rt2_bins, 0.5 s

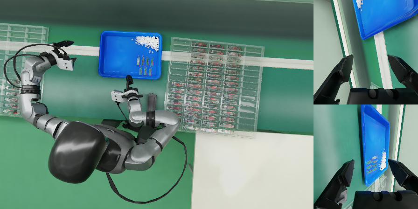R 258 42 90, 56 48 -68, 69 19 70, 79. L 308 334 131, 71 -26 -66, -68 -2 -73, 79. Camera 194 -134 871, 2 1 -100, 35 -94 -1

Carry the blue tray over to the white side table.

0 128 129 128 127 128 128 0 128 128 128 128 128 128 1
